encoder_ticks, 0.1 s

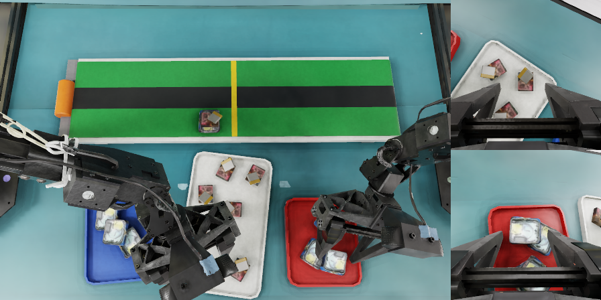R joints -5 7 59 89 44 -173, -122 -185 33, -67 32 -67, 14 94 32, 57. L joints -7 17 21 136 -41 -93, -142 38 63, -48 -25 -84, -46 89 0, 60. Camera -133 0 685, 28 0 -96, 0 -100 0
1995,2130,2723,3055,2551,83,57,1968,2240,2289,3594,1582,994,60

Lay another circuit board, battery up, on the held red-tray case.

1995,2130,2723,3055,2551,83,54,1968,2240,2289,3594,1582,994,59
